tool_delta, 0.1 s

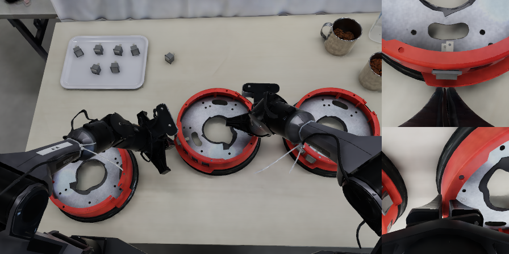R 121 790 325, 3 97 25, -100 1 9, 8. L -106 786 281, 43 88 19, 39 1 -92, 3. Camera 853, -6 92 39, 100 7 0

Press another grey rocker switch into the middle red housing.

R506496509502503502492 L514466475507500490539
